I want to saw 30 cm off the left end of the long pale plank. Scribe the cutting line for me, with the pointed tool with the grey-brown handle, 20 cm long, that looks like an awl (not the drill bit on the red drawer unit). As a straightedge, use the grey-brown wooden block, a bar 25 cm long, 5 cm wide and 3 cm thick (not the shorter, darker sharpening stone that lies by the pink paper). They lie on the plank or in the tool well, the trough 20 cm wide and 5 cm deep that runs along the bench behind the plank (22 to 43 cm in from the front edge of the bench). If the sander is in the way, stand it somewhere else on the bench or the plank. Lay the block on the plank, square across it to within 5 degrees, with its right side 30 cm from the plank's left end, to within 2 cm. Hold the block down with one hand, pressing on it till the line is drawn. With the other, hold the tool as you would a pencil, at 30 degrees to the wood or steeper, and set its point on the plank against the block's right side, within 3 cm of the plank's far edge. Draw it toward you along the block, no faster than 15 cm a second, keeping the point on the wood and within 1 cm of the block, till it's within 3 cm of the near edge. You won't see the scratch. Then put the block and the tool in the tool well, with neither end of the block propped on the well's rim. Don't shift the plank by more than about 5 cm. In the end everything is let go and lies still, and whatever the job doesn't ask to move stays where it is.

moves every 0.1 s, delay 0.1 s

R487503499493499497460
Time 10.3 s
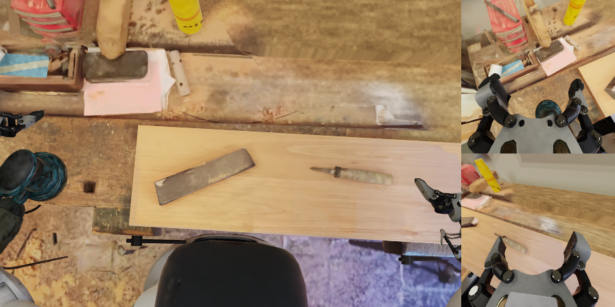C581 R610742283468529590594503533121e588749166 L386732319534559573590502456120e381739211

R473507499486498493460
R464506499483496491471
R465507498483497491490
R465507498484496491500
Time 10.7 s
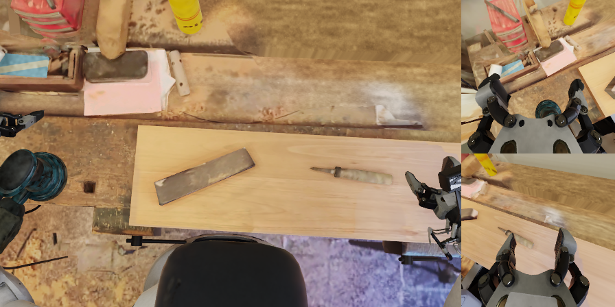C581 R601745283470550581594503533081e594744165 L386732319534559573590502456120e381739211

R465508498483496491500
R465507498483496491500e540464518
R465506499484496491500e543456524
R466509497483497492500
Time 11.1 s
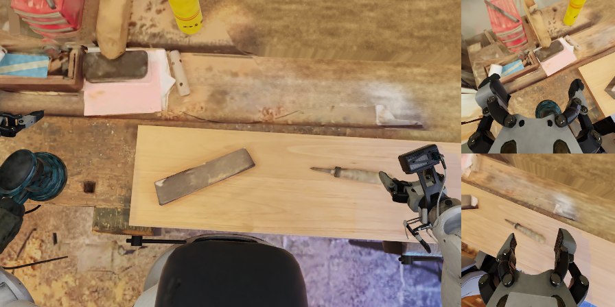C581 R589747282474569568594501535080e606735170 L386732319534559573590502456120e381739211

R466508497484498493500
R466507498486499493500
R467507498486500493500e525430549
R468507498487502494500e516419552
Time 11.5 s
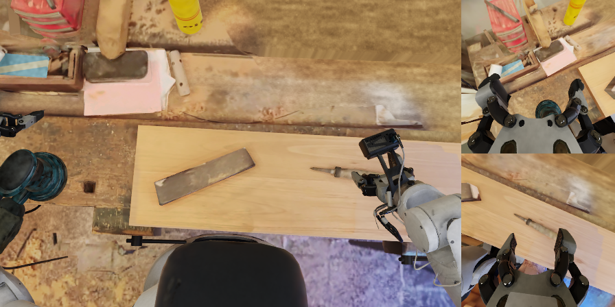C581 R573750281481586547594502535080e621712188 L386732319534559573590502456120e381739211

R471508498488504494500
R469510497488505495500
R470509498489506496500e480437554
R470508499491508497500e475451550
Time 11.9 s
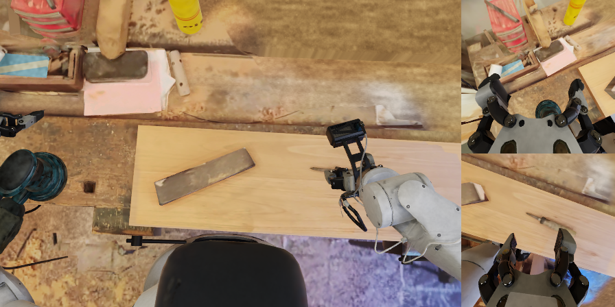C581 R560752281488594532596504526080e623683209 L386732319534559573590502456120e381739211

R472507500492510497500
R468507499492511498500
R468508499493512499500
R467508499495514500500
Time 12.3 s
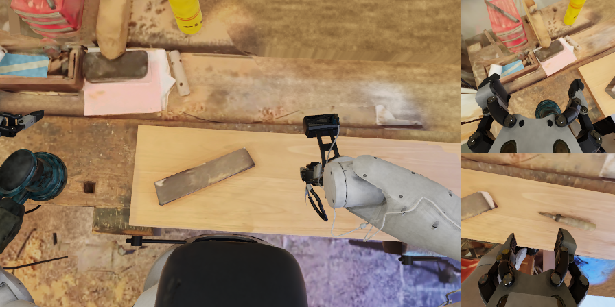C581 R547755280495597522600504509080e613669228 L386732319534559573590502456120e381739211

R466508498496516501500
R470507500497518499500e451461527
R470507502497519499500e452472526
R468507502497519499500e455483525
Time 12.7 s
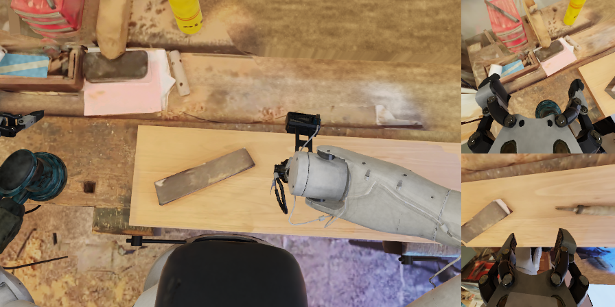C581 R533757279496599516599506485080e598660241 L386732319534559573590502456120e381739211

R467508501497519500500
R467508500497517501500
R468507500497517501500e448479510
R468506500498517500500e442476505
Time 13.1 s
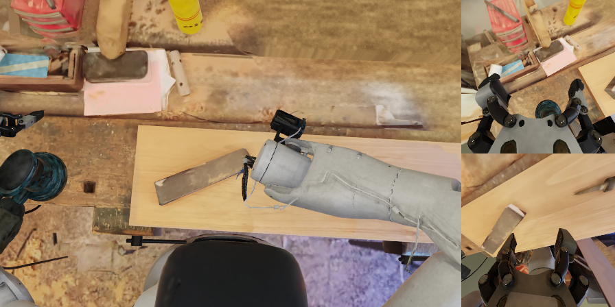C581 R520760279499599512591506460080e584656249 L386732319534559573590502456120e381739211

R472505503499517498500
R471506502498518500500
R470507502498518501500
R469508501497517500500e458499502
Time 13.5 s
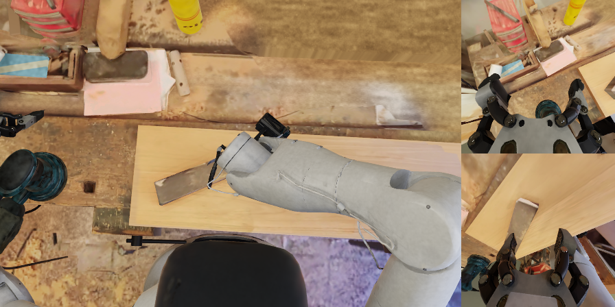C581 R504762279500600507575505434080e561649252 L386732319534559573590502456120e381739211

R468508501497517500500e460502501
R482504502499510500500
R485504501499509500500
R481505500499512500500
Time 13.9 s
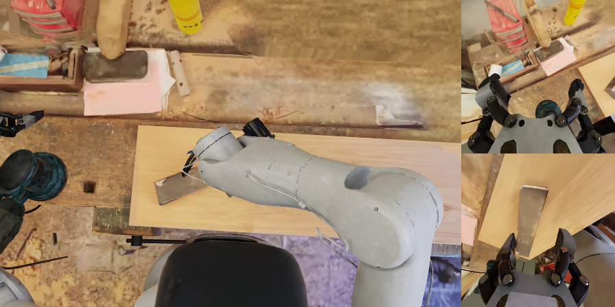C581 R494765279500600504561503421080e549650253 L386732319534559573590502456120e381739211

R475506496495515504500e547629542
R484504498495513504500e527594523
R488505497494512503500e510562509
R487505496496508502500
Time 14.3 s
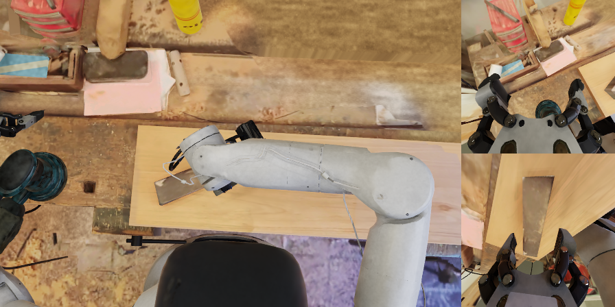C581 R488766281502600504550502413080e564685266 L386732319534559573590502456120e381739211

R487503496498506502500
R491502498499505501500
R493501499499504500500
R492502499499503500500
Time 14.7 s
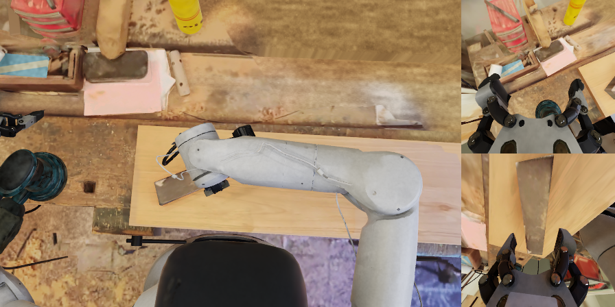C581 R484767280500600501542501409080e562693267 L386732319534559573590502456120e381739211

R492502499499503501500
R493501499499504501500
R495501499499503500500
R497501499
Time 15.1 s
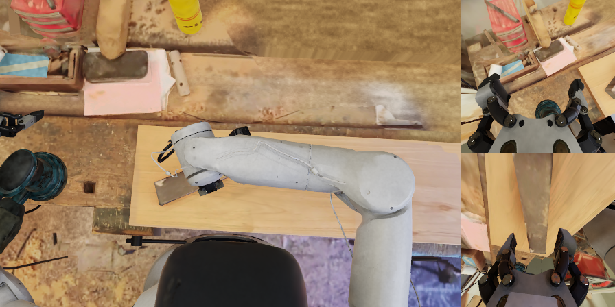C581 R481767280500600500538500407080e560695268 L386732319534559573590502456120e381739211

hold
hold
hold
R499514499
R499526499500499501500
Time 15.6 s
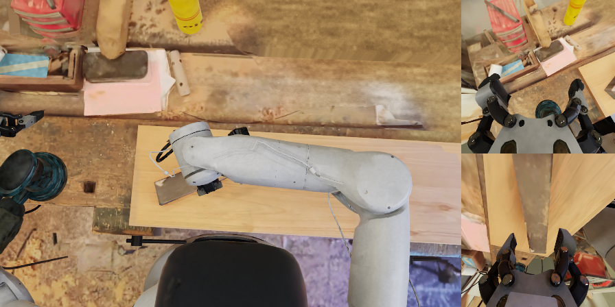C581 R480768281499600500537500407080e559696268 L386732319534559573590502456120e381739211

R501522498e497493500
R502517499e495484501
R503515504
R502512502
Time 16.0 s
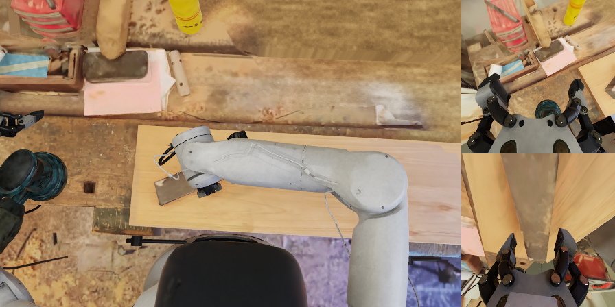C581 R480776280498600499538500408080e558695268 L386732319534559573590502456120e381739211

R500505500500500500460e496491500
R500501500500500500460e497489500
R502499502501500499460
R501500500500500499460
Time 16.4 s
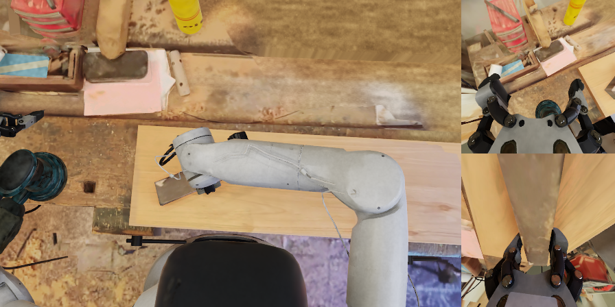C581 R480778280498600499538500408053e557693268 L386732319534559573590502456120e381739211

R501500500500500500460
R500500500500500500460
R500486500
R500472500
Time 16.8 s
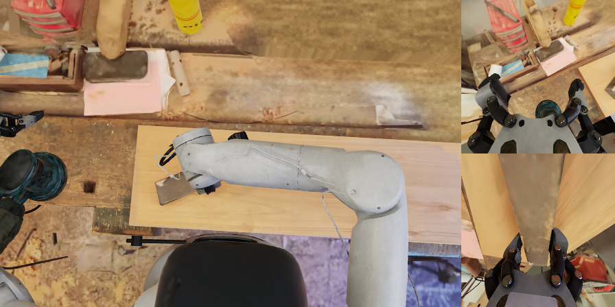C581 R480778280499600499538500407053e557693268 L386732319534559573590502456120e381739211

R499478502e505500500
R498493500
hold
hold
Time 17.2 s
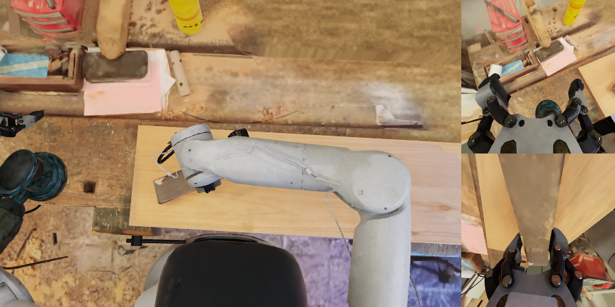C581 R480772280499600500538500407053e559692268 L386732319534559573590502456120e381739211

hold
R506500499500492500490
R512500499500483500490
R515500500500481500490e510480498
R516501499500482500490e509475498
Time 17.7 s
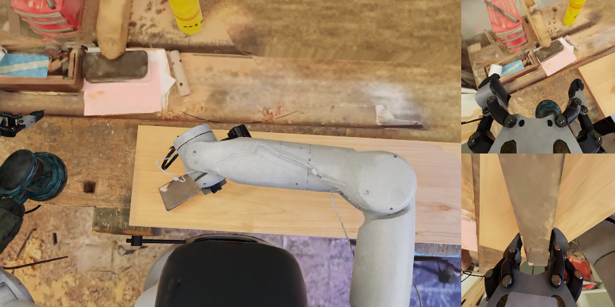C581 R483772279499600499550500413053e561692268 L386732319534559573590502456120e381739211

R519500502502482499490
R518500501501482499490
R515500499500481500490e510489497
R514500498500481501490e507481496
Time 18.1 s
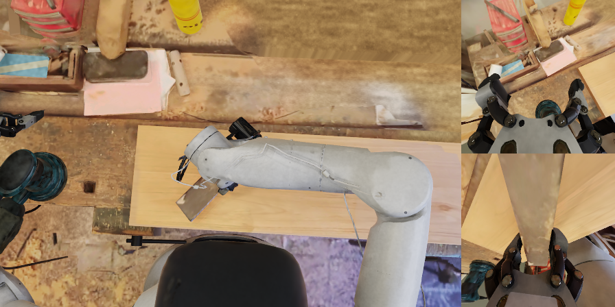C581 R490772278499600499575500433053e565685266 L386732319534559573590502456120e381739211

R518500500501482499490
R518501501500482499490
R519500502501481498490e490457489
R520499503502481498490e496471491
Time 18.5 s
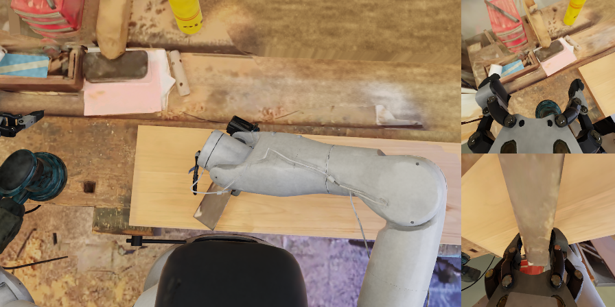C581 R496772277498600498590501457053e566673264 L386732319534559573590502456120e381739211

R518499501501481499490
R517500500501482499490
R515503499500485499490e501488495
R512506498499487500490e493483494
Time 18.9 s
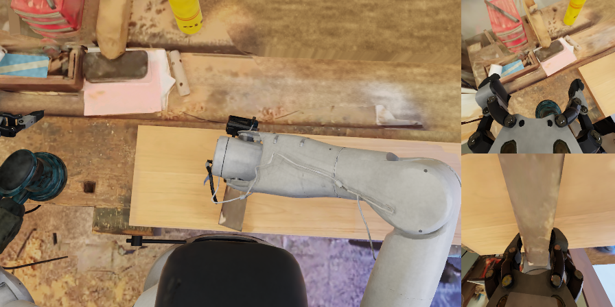C581 R504773277499600499599500484053e567667261 L386732319534559573590502456120e381739211

R509504502501492499490
R505504501
R501506500e486489497
R501508500e481487496
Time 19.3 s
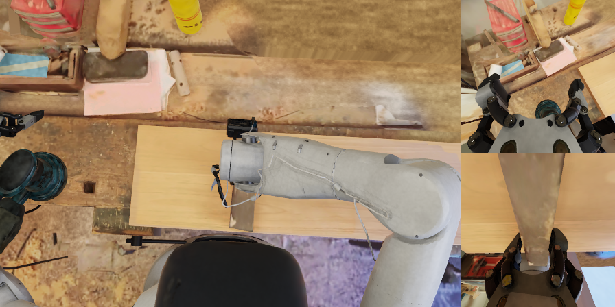C581 R506775277499600499600501493053e565663260 L386732319534559573590502456120e381739211

R504506503
R502506503
R500506502e486493497
R500505500e483489495
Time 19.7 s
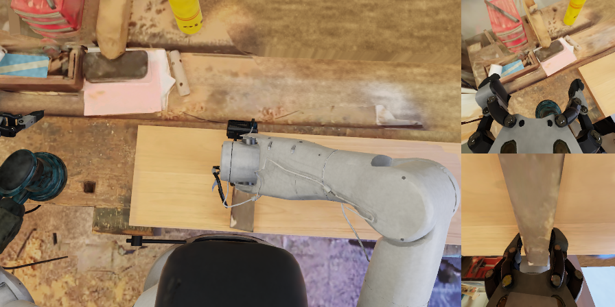C581 R507777276500600499600500493053e560660259 L386732319534559573590502456120e381739211

R503501502
R502500502
R501500501
hold
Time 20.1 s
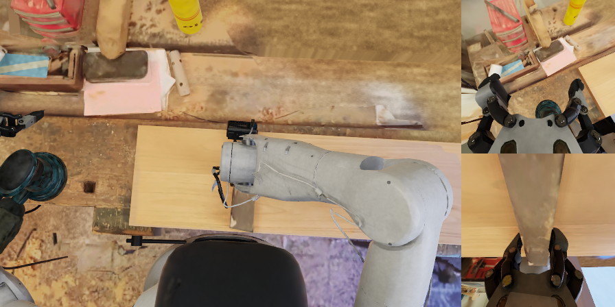C581 R507778277500600499600500493053e557658258 L386732319534559573590502456120e381739211

R500500501500499500527
R500500501500499500527
R500500501500500500523
R501500500500500500507
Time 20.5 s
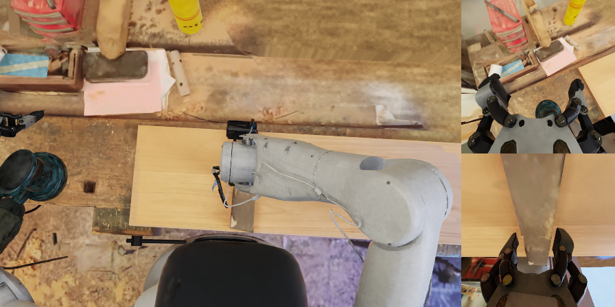C581 R507778277500600499600500494075e556658258 L386732319534559573590502456120e381739211

hold
hold
hold
R500482500
R500463500
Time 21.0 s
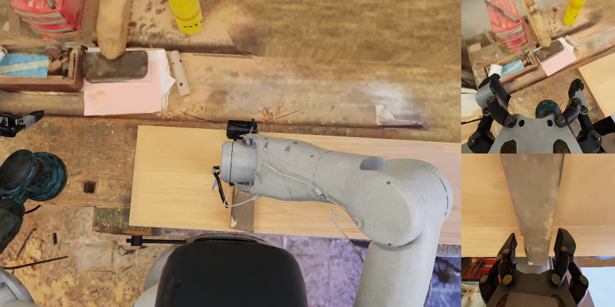C581 R507777277500600499600500494079e557657258 L386732319534559573590502456120e381739211

R508467503503495502466
R517480503504490503466e513476481
R526493501504487503478e517482483
R531498503506485504494
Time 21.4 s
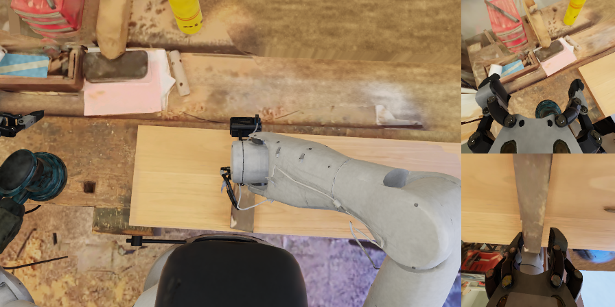C581 R512767277497600502600503505049e562649251 L386732319534559573590502456120e381739211

R532501500505485504500
R532500500505485504500
R531500501505484504500
R532501501505485504500
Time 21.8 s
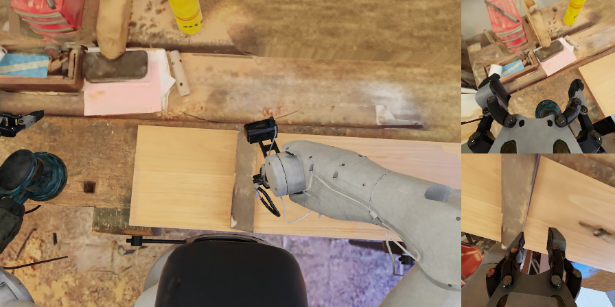C581 R524767279489599509595508530046e573645245 L386732319534559573590502456120e381739211

R532501500505485504500
R532501501505485505500
R531500502505486505500e532504483
R531501502505486504500e532506482
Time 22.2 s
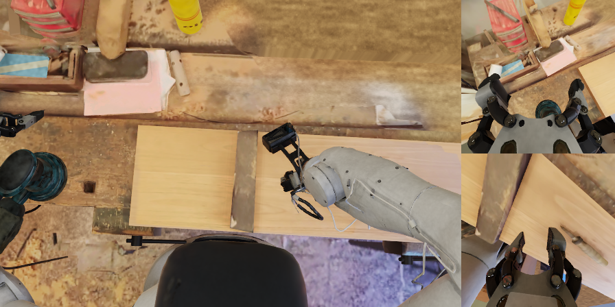C581 R537768279479597513584511553046e584644238 L386732319534559573590502456120e381739211

R530501501505485505500
R531501501505485505500
R532500503506486504500
R531500504506486504500
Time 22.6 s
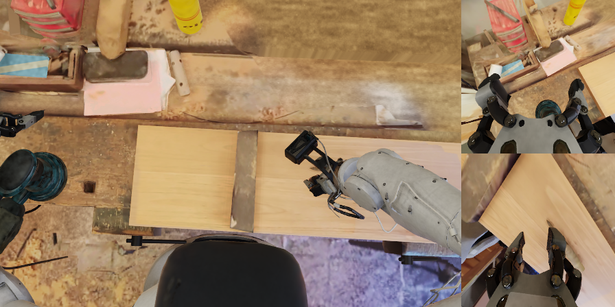C581 R548768280470594514569511571046e594646232 L386732319534559573590502456120e381739211

R531500504505486505500
R532501504505486505500e528517481
R532501504506486505500e528520481
R530500504506486505500
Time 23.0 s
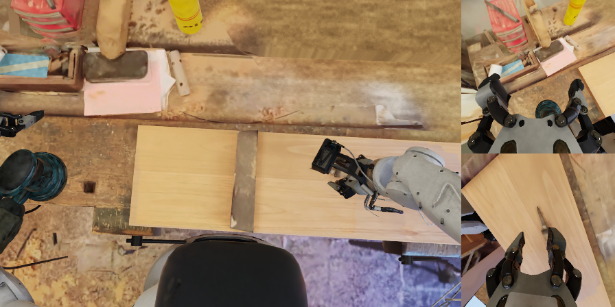C581 R561769281461591513550509586046e604651224 L386732319534559573590502456120e381739211

R529500505505487504500
R524500505505490504500
R519500504504492503500
R510500502502496502500
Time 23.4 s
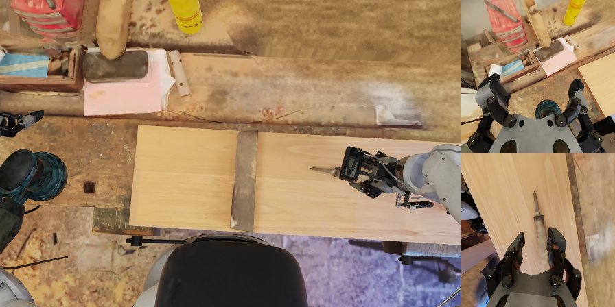C581 R573769282452587511529504596046e612659218 L386732319534559573590502456120e381739211

R509500503502497502500
R509500502502495502500
R510500503502496501500
R507499502502496501500
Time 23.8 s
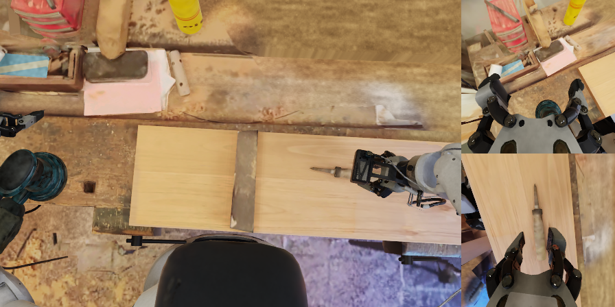C581 R577770282450586510522502598046e615662216 L386732319534559573590502456120e381739211

R506499502502497502500e497497504
R506499503502497502500e494494507
R509502500501497500500
R507502500501497500500
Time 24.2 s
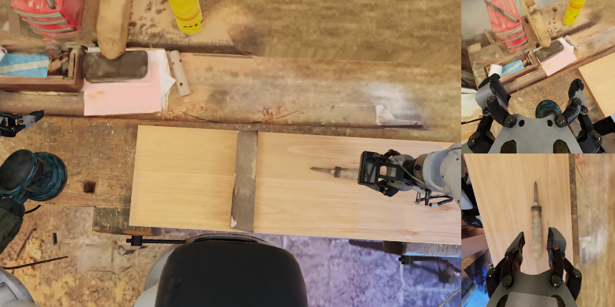C581 R579769283447585509516500599046e615662217 L386732319534559573590502456120e381739211

R504501501
Re496496505
Re496495505
hold
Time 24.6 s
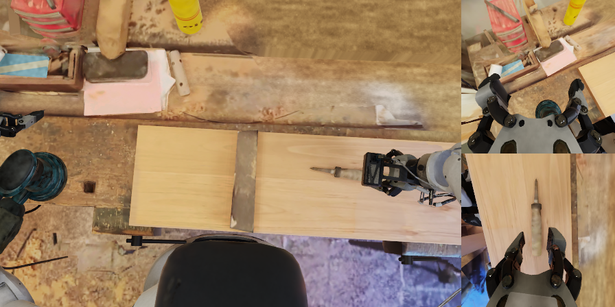C581 R580769283447584509514499599046e615663217 L386732319534559573590502456120e381739211

hold
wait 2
R500513500499501500500
R501527500499502500500
R500528498
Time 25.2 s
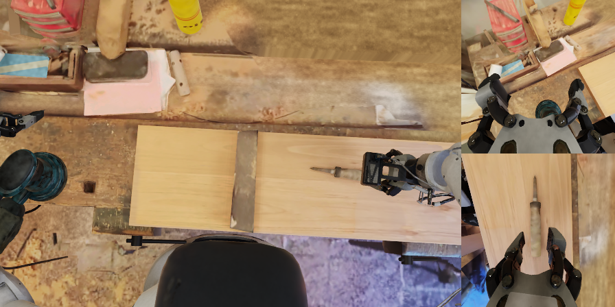C581 R581773283447584509515499599046e614664219 L386732319534559573590502456120e381739211

R500523498
R499512500500500501460e497503510
R499504499500500501460e496498506
R501500499499500499467
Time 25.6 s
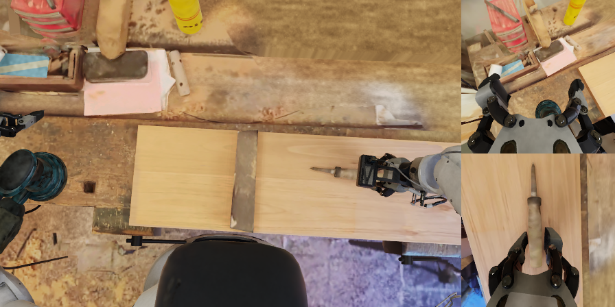C581 R581780283447584509516500599024e615668223 L386732319534559573590502456120e381739211

R500500499500500500486
R500500499500500500487
R500500499500500500487
hold
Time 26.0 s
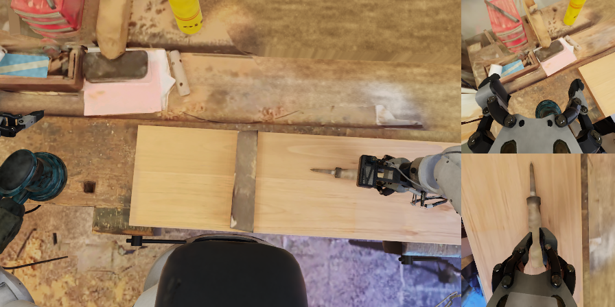C581 R581780283447584509517500599014e614666223 L386732319534559573590502456120e381739211

R500489500
R500478500
R500472502
R500473502
R500484502e493486498
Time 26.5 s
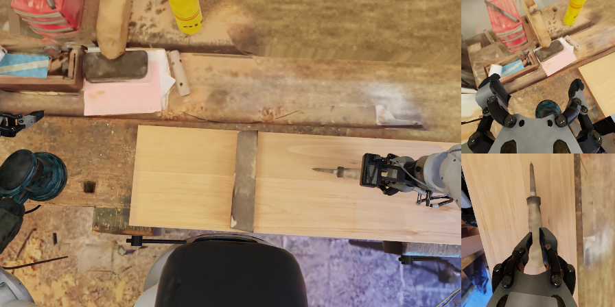C581 R581772282447584509516500599014e613662220 L386732319534559573590502456120e381739211

R500494501e495493502
hold
hold
hold
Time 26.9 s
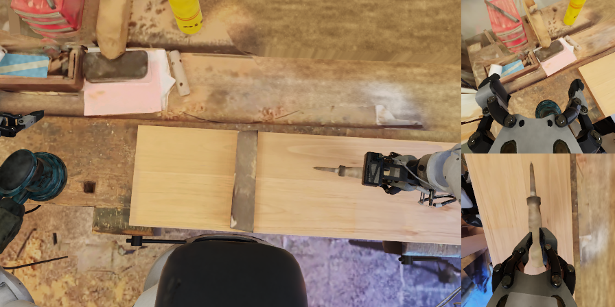C581 R581770283447584509516500599014e612659220 L386732319534559573590502456120e381739211

hold
R496498502494505500490 L511503496495500502460
R491496503487510501490 L523506493491499503460
R490495504485510501490 L529505493490500505460e481480494
R491496504485510500490e470486531 L529505492490500505460e476473494
